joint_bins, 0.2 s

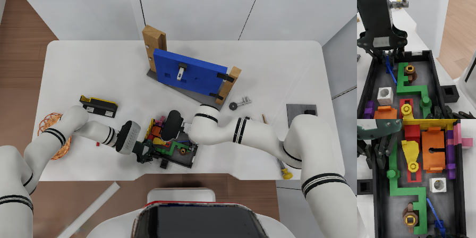R joints 61 112 -142 -69 -124 -76 180, 279 -49 31, 1 1 -100, 94 -34 1, 7. L joints -37 -96 142 41 57 65 -56, 231 95 27, -24 -67 -71, -94 34 0, 8. Camera 147 19 872, 25 -1 -97, -2 -100 1

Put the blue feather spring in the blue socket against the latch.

127 130 126 132 127 131 127 0 128 128 128 128 128 128 128 0
